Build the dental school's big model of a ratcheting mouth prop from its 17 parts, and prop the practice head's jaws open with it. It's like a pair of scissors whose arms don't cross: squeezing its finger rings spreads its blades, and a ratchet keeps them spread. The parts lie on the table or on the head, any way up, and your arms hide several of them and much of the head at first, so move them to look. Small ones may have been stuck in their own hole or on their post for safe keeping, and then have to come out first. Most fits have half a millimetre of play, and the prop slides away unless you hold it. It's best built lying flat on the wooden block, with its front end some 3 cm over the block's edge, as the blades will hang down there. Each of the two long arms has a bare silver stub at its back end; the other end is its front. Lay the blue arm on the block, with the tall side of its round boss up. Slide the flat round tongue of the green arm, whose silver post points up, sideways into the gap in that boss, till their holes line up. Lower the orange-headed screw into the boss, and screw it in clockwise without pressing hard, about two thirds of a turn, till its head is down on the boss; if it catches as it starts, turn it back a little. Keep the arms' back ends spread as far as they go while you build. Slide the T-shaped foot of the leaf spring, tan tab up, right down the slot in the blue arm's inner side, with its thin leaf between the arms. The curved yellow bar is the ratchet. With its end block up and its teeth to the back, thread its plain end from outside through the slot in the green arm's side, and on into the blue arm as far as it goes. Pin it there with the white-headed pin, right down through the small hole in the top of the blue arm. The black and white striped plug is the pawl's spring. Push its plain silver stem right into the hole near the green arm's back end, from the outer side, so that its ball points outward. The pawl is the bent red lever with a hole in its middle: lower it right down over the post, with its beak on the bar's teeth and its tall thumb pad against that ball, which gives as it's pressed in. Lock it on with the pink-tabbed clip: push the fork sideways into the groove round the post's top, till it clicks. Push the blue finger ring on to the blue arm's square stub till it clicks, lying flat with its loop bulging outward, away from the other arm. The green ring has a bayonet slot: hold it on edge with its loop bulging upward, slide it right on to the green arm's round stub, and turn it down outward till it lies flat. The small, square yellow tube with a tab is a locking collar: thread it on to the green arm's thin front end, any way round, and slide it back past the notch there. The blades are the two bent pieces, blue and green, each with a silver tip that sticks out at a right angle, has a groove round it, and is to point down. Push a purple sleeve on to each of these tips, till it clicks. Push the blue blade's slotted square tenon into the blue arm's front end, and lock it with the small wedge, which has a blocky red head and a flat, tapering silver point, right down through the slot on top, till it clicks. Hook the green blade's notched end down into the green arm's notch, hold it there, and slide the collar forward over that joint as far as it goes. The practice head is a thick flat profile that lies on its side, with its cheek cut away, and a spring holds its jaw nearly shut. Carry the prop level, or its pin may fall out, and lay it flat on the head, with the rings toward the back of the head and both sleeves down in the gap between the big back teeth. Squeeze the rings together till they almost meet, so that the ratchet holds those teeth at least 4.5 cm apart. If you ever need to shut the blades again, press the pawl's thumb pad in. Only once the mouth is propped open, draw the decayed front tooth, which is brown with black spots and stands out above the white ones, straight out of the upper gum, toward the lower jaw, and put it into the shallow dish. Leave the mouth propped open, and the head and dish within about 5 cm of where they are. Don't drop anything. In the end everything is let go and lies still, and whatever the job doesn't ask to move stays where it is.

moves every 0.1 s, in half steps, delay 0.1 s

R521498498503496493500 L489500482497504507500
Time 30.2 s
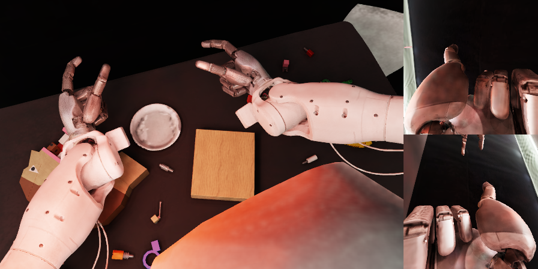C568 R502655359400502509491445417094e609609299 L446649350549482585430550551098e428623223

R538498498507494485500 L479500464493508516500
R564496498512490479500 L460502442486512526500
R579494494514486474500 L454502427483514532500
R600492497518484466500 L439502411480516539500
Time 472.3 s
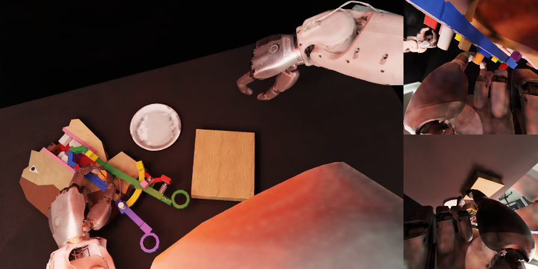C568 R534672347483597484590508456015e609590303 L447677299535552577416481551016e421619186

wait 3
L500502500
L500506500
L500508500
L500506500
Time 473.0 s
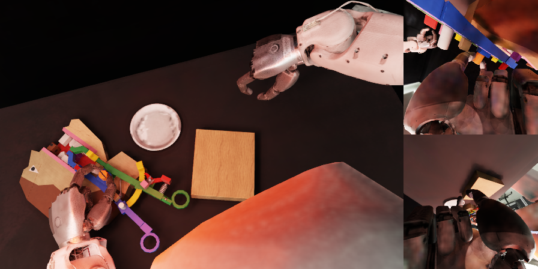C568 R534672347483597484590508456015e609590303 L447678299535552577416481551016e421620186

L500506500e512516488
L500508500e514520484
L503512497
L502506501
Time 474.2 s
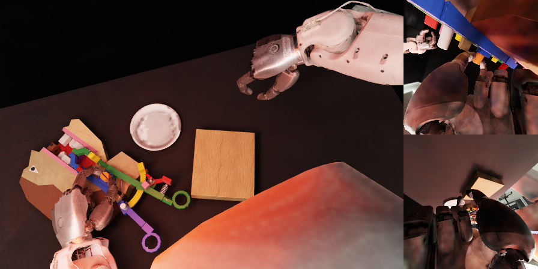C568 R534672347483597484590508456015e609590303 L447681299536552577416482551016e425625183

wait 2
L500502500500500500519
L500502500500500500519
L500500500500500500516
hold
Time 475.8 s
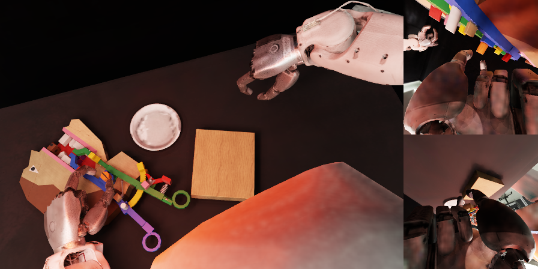C568 R534672347483597484590508456015e609590303 L446674296536552578416482551030e423621180

hold
hold
hold
R486502487499502502540 L506498483496506498519
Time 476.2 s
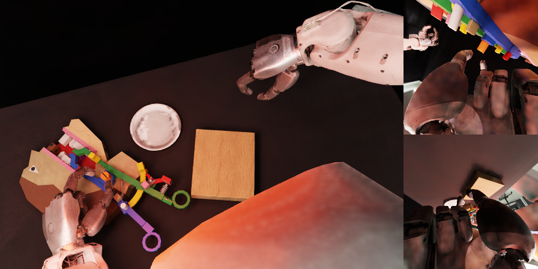C568 R534672347483597484590508456015e609590303 L446674296536552578416482551030e423619178

R472504474496504505540 L513496466495510496519
R457508459491504509540 L519494449492516494510
R448512446490504513527 L524492436491520491500
R434514433487506514516 L526508428491522491500
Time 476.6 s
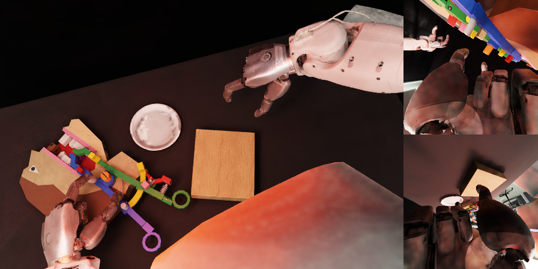C568 R523673337475594478587512453076e609593303 L451673284549554569423490563048e420610174

R424516426486508516500 L528526423489524491500
R420518420485506518500 L531536417487526490500
R418518419484506517500 L532538416487526490500
R420516420484506515500 L527534426489522491500
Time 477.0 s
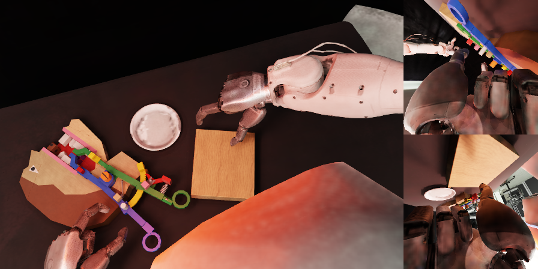C568 R508676322463588471583517447079e606598303 L457679268563555555434500575048e419603172

R422516421486506516500 L523528440491518491500
R432514432487506514500 L520530465494512495500
R443512441488506512500e478544490 L519534487496506498500
R459520459494504508500e481542489 L519534502
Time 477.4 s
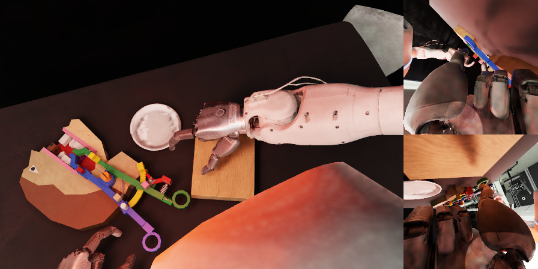C568 R492680307452580464578521441079e599607303 L461687260570555546442507581048e419604171

R471532472496502505500 L516534509
R481536483 L508518506
R488538488 L504504502
R494522495
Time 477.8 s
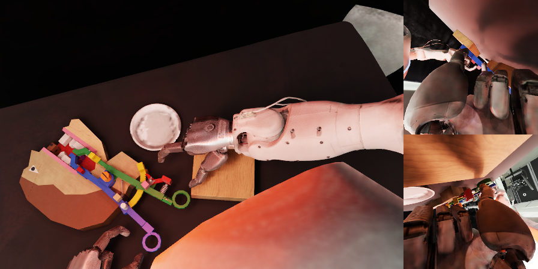C568 R489686304451579464577521440079e596612301 L463690261570555546442507581048e421608171

R497506497
hold
hold
R498500495 L503500503
R493500490 L506500507
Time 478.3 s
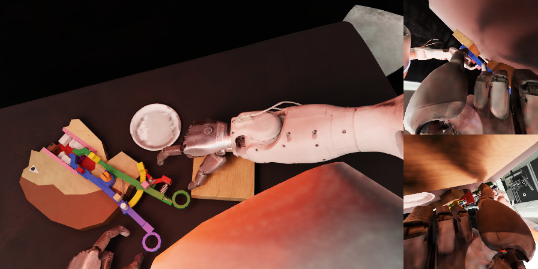C568 R488687303451579464578521440079e595613301 L463690262570555546442507581048e421609171

R494500489 L503500508
R497502488500504500500 L499500506
R499502487 L498500504
R499502487500504500500
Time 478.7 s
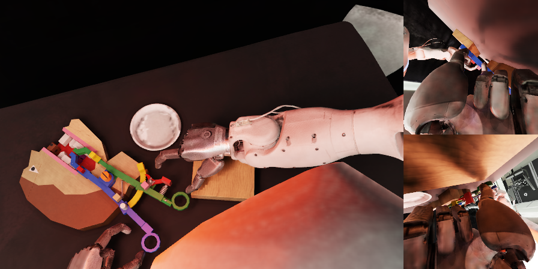C568 R487687301450579464577521439079e595613301 L463690263570555546442507581048e421609172

R499500493
R499500493500504500500
R500500491
R500502489500504500500
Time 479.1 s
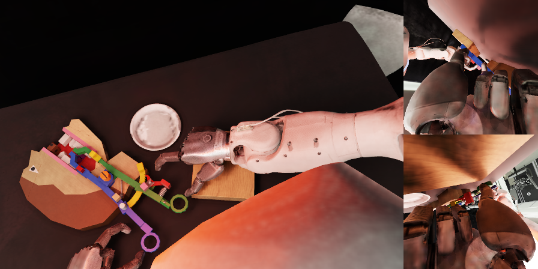C568 R487687299449579466575521437079e596614301 L463690263570555546442507581048e421609172

R500502489
R500502491
R500500491500502500500
R500500491
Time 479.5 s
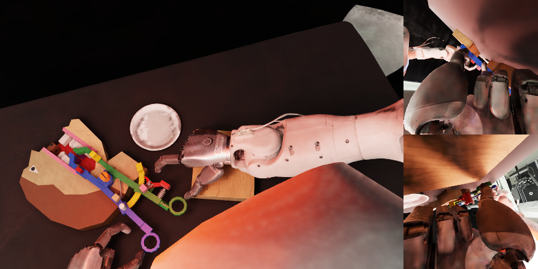C568 R487687298448579468573522435079e596614300 L463690263570555546442507581048e421609172

R500502491500502500500
R500502491498504499500
R498502490
R499500493
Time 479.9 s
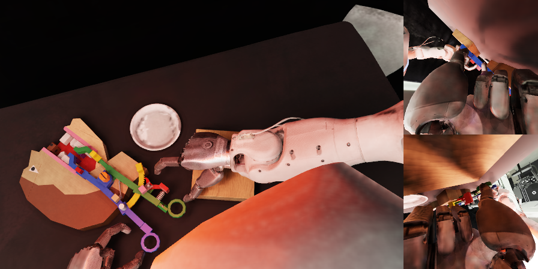C568 R487687296447579468572521434079e597614300 L463690263570555546442507581048e421609172

R500500491500502500500
R498500490
R498502490500502500500
R500502491
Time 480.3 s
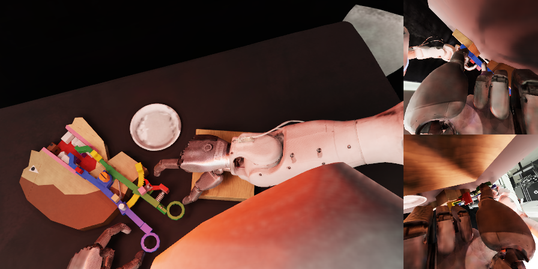C568 R487687295447579470571521432079e597614300 L463690263570555546442507581048e421609172

R499500493
hold
hold
hold
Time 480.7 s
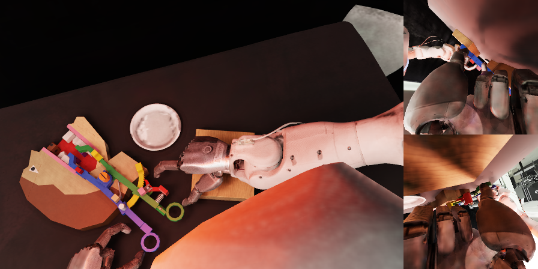C568 R486687295447579470570521432079e597615300 L463690263570555546442507581048e421609172

R496502498 L497500503
R492502499 L493500506
R492502494 L494500504
R496500489500502500500
R497500488500504500500
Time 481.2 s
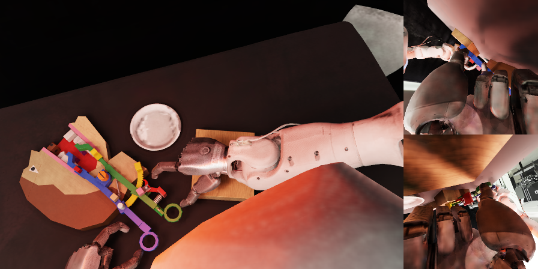C568 R485687294447579470570521432079e596615300 L462690263570555546442507581048e421610172

R497500488500506500500
R497500492
R497500492
R497500492500502500500
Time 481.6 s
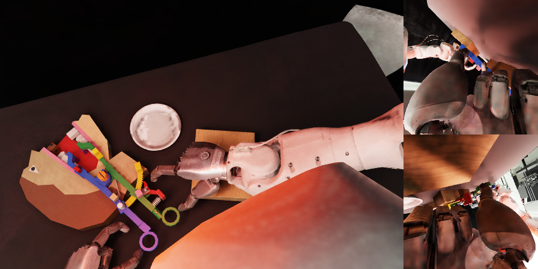C568 R485687292446579471568521430079e596616300 L462690263570555546442507581048e421610172

R497500492500504500500
R497500492
R497500492500504500500
R497500492
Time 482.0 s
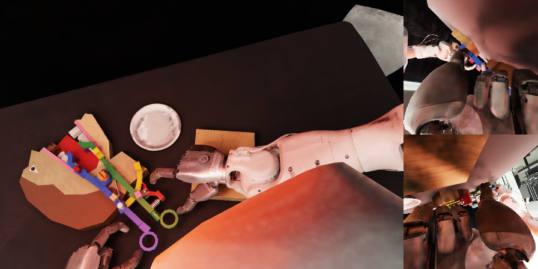C568 R484687290445579473566521428079e596616299 L462690263570555546442507581048e421610172

R498500495
R498500495499502502500
R496500494
R497500492500504500500
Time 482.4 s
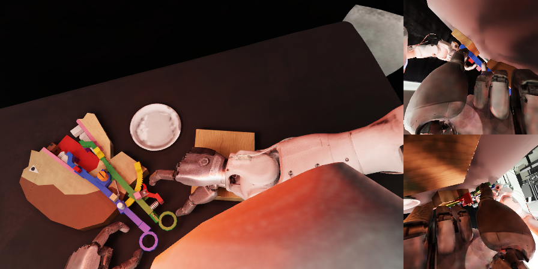C568 R483687289445579473565521427079e595617299 L462690263570555546442507581048e421610172

R498500495
R498500495
R496500494500502500500
R497500492
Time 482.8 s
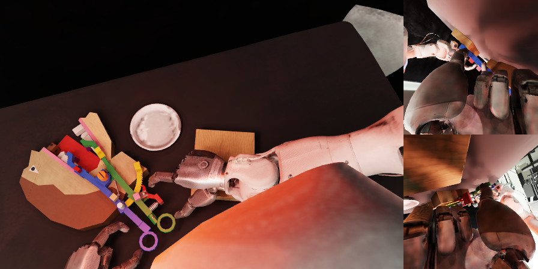C568 R483687288444579475564521426079e595617299 L462690263570555546442507581048e421610172

R498500495500504500500
hold
hold
hold
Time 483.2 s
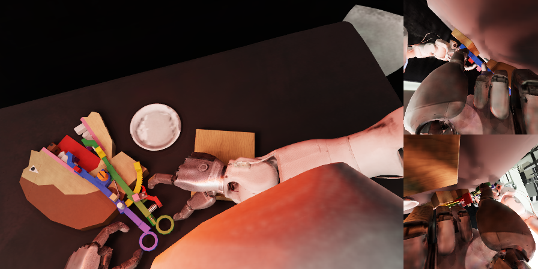C568 R483687287444579476563521425079e595617299 L462690263570555546442507581048e421610172

hold
hold
hold
hold
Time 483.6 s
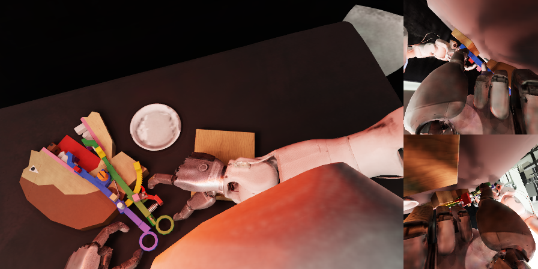C568 R483687287444579476563521425079e595617299 L462690263570555546442507581048e421610172

hold
hold
R500500504500498500500 L496500498
R500500509 L494502499
R501500512500496500500 L490502498
